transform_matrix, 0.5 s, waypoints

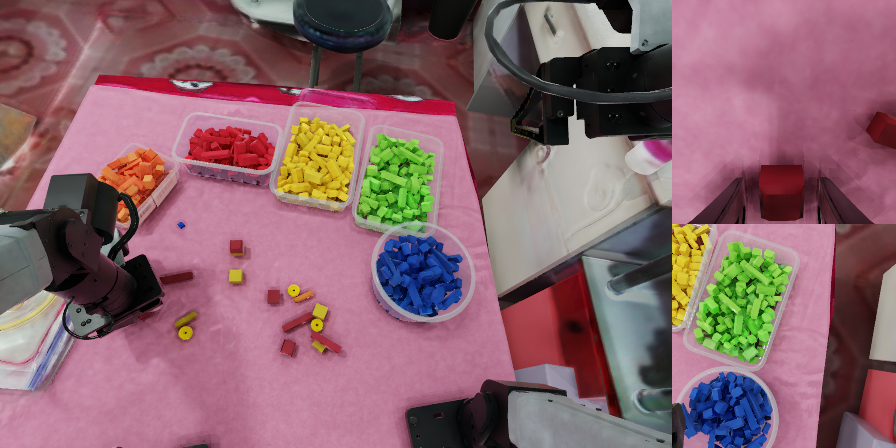R 280 -277 313, 48 -1 -88, -1 -100 0, 98. L 219 231 17, -1 0 -100, 43 -90 0, 35. Camera 66 12 560, 43 -15 -89, -14 -99 9
right matrix: 0.876 -0.015 0.481 0.280 -0.013 -1.000 -0.007 -0.277 0.482 0.000 -0.876 0.313; gripper: 0.098
left matrix: 0.903 0.429 -0.007 0.219 0.429 -0.903 0.001 0.231 -0.006 -0.004 -1.000 0.017; gripper: 0.035

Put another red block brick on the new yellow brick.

right matrix: 0.876 -0.014 0.483 0.280 -0.012 -1.000 -0.008 -0.277 0.483 0.001 -0.876 0.313
left matrix: 0.899 0.435 0.051 0.234 0.435 -0.900 0.002 0.231 0.047 0.021 -0.999 0.042; gripper: 0.011
